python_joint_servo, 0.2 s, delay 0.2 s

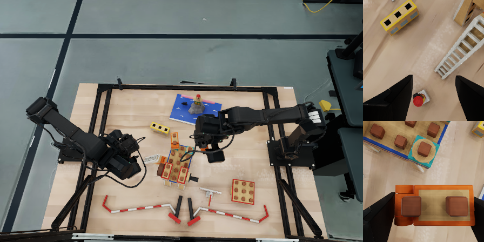R joints 3 97 89 -61 1 -8, -17 -68 196, -1 35 -94, 98 17 6, 63. L joints -31 75 61 -70 -29 -61, -51 219 174, 36 -35 -87, -83 -54 -13, 42. Camera -307 13 1034, 42 1 -91, 2 -100 0
right.servo_j([0.059, 1.695, 1.553, -1.067, 0.013, -0.140])
right.gripper.move(0.063)
left.servo_j([-0.547, 1.301, 1.069, -1.219, -0.512, -1.071])
left.gripper.move(0.042)

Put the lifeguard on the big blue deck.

right.servo_j([0.074, 1.724, 1.613, -1.059, 0.058, -0.010])
right.gripper.move(0.022)
left.servo_j([-0.624, 1.238, 0.943, -1.182, -0.578, -1.219])
